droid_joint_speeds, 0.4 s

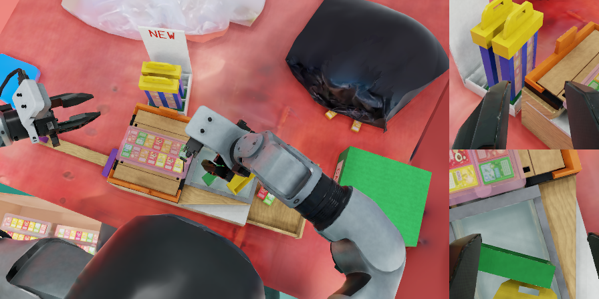R joints -87 -21 59 -1 55 69 19, 250 85 163, 6 50 -87, 100 -10 2, 58. L joints 28 74 7 19 -71 -28 -60, 211 312 180, 74 -57 -34, -61 -79 1, 30. Camera 115 -1 788, 22 11 -97, 46 -89 0

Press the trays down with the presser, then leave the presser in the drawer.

[0.78, -0.87, -0.68, -0.69, 0.44, 0.20, -0.57, 0.58, 0.00, 0.00, 0.00, 0.00, 0.00, 0.00, 0.00, 0.64]
